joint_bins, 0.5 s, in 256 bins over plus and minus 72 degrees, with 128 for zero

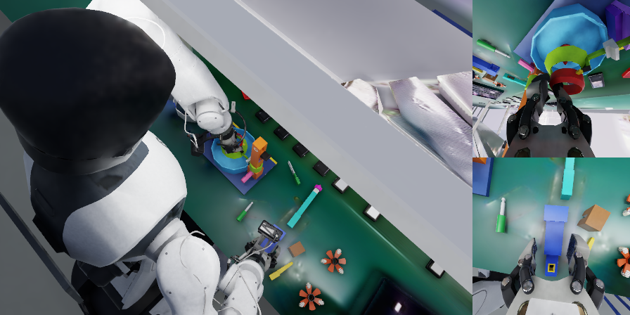R joints 10 37 -66 -138 -47 18 15, 191 -321 50, 61 11 -78, 20 -98 2, 63. L joints -40 -93 52 -107 114 -15 11, 336 -23 127, 13 -24 -96, 64 76 -10, 6. Camera 54 -318 1131, 24 25 -94, 71 -70 0

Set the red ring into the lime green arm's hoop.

131 130 127 126 132 134 133 136 128 128 128 128 128 128 128 0
